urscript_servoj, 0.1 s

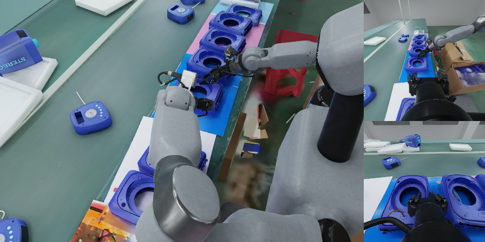R joints -151 13 102 108 87 -24 5, 479 -510 73, 74 1 -67, 1 -100 0, 34. L joints 112 68 -92 -104 -107 20 23, 388 -202 271, -1 -75 -66, -100 0 1, 79. Camera 193 468 985, 23 -60 -77, -93 -37 0
servoj([-2.6416, 0.2356, 1.7720, 1.8773, 1.5252, -0.4203, 0.0880]) # right
rq_move(156) # right
servoj([1.9625, 1.1919, -1.6056, -1.8070, -1.8716, 0.3481, 0.4033]) # left
rq_move(26) # left

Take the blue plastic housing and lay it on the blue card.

servoj([-2.6416, 0.2356, 1.7719, 1.8773, 1.5251, -0.4185, 0.0880]) # right
rq_move(81) # right
rq_move(24) # left
